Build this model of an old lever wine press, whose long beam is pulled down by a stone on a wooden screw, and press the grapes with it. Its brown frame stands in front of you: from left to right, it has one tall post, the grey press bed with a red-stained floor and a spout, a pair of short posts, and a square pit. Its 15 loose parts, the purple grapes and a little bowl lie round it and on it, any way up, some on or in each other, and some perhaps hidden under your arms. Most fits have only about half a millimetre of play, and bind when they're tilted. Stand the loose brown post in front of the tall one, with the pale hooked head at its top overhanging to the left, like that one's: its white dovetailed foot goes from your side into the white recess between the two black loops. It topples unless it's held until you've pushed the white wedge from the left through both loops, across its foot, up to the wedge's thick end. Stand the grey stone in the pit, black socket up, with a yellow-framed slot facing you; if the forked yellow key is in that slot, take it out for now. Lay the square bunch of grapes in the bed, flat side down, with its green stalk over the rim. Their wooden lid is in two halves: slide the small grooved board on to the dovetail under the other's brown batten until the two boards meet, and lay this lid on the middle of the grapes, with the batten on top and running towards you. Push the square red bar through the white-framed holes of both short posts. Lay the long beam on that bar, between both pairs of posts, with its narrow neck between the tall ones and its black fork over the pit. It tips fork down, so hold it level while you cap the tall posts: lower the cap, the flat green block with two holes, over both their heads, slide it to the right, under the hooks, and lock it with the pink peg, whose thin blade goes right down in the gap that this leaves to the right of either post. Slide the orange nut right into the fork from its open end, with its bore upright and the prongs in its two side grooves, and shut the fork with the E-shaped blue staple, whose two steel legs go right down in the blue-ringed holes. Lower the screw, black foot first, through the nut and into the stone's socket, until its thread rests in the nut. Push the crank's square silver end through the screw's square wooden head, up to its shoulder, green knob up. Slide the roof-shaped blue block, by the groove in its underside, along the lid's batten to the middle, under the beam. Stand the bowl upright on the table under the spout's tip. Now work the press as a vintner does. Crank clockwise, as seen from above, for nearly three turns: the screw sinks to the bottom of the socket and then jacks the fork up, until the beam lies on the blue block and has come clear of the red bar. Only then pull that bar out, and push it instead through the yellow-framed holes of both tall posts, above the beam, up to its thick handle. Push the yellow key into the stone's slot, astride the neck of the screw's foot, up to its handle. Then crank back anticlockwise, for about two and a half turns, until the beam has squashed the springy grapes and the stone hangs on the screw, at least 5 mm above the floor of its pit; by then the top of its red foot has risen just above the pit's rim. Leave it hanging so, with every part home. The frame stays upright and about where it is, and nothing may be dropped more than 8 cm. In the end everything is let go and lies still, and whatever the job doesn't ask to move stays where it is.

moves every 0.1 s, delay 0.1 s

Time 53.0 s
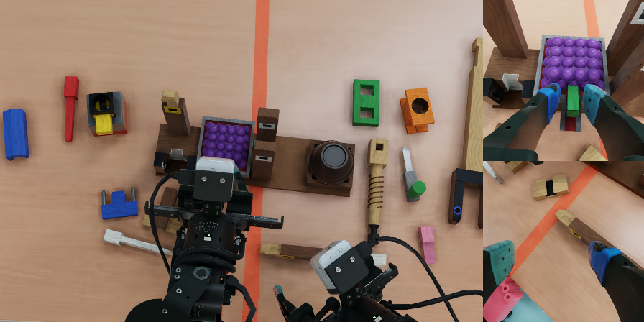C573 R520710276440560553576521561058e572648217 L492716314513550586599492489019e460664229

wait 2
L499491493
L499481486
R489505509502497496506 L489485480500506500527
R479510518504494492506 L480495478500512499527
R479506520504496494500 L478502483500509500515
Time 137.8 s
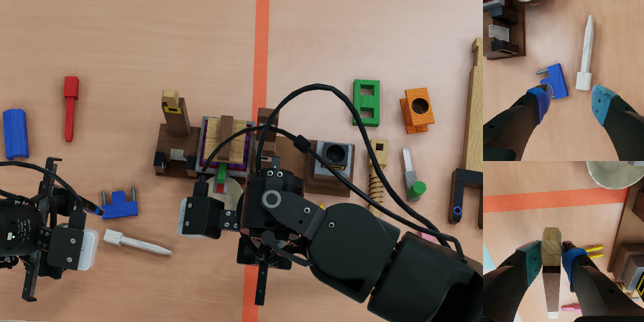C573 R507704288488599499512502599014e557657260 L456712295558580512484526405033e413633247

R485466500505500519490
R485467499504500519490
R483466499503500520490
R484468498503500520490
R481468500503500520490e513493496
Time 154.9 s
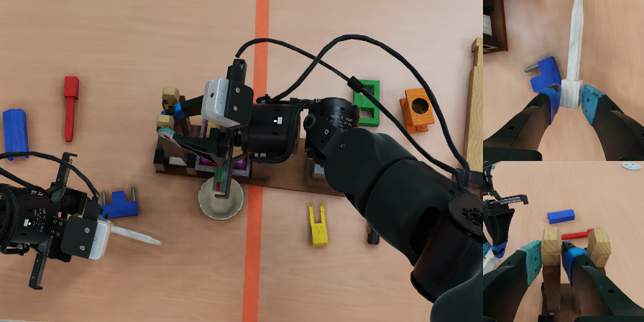C573 R481690319402519509509498600014e548650274 L455721301554584507481520404016e420641254

L489502525499495501500
L491505527497495501500
L492504530498494501500
L493503516499497502500
L493503511498498502500
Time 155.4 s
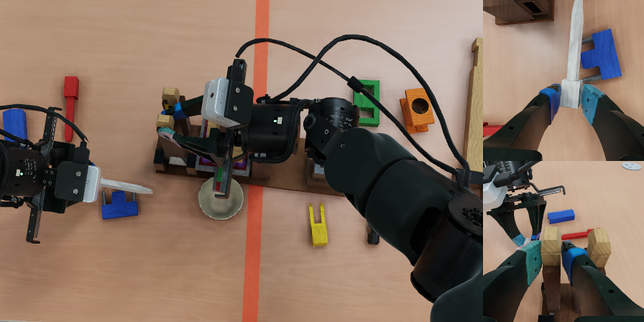C573 R481690319402519509509498600014e548650274 L451722313553584510489519402016e425644262

L495503512498498501500
L497502515499497500500
L496503511
L495503508499498502500
L498502506
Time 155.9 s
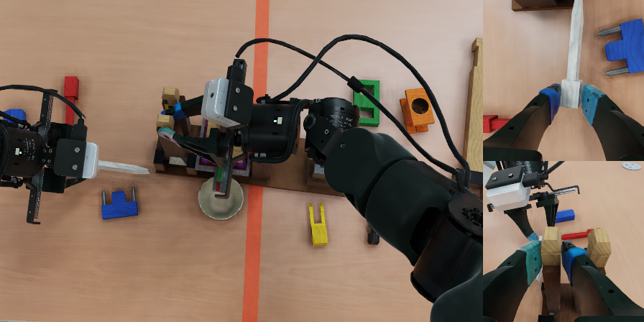C573 R481690319402519509509498600014e548650274 L450723320552585511493517402016e430645268

L500501505
L501502505
L501502505499500501500
L501501504
hold
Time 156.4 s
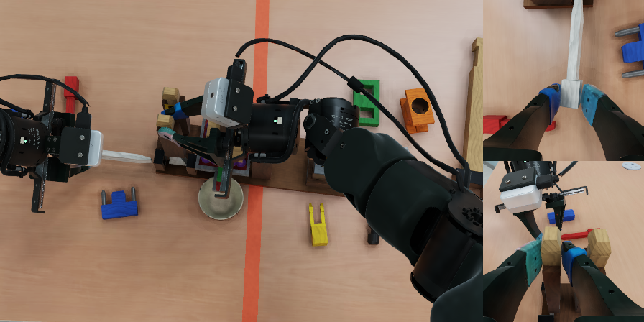C573 R481690319402519509509498600014e548650274 L451723323551585511494516402016e433645271

hold
L499502498
L500502498
hold
hold
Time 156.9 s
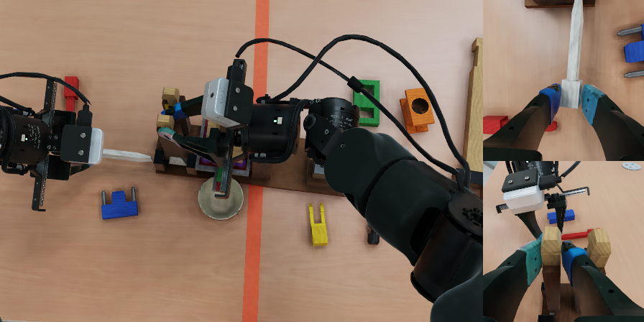C573 R481690319402519509509498600014e548650274 L450723323551586511494516401016e434645272

hold
L502500499
L504500499
L506500499500499500500
L504501498
L505501497
L506500498
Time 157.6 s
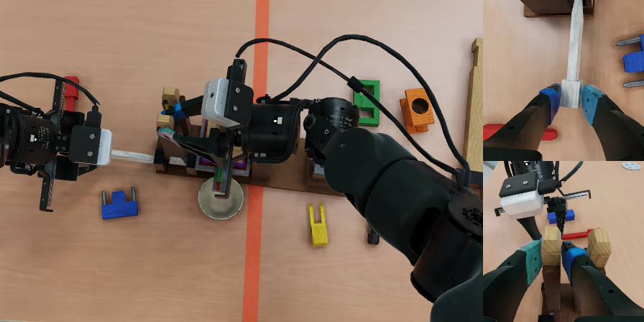C573 R481690319402519509509498600014e548650274 L454723323550586510493516402016e433645271

L503500499
hold
hold
hold
L502500500
L505500499
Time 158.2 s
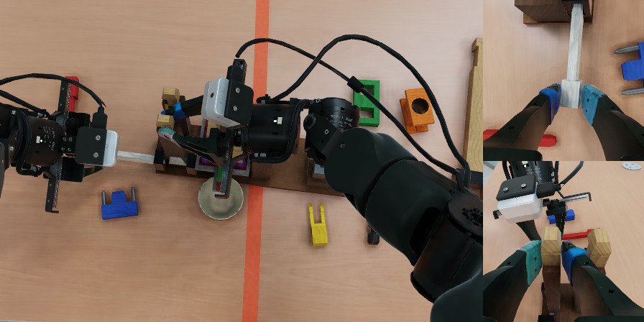C573 R481690319402519509509498600014e548650274 L455723322550586510493516402016e433646270

L505500499
L505500499
L505500499499500500500
L507500499
L508500499
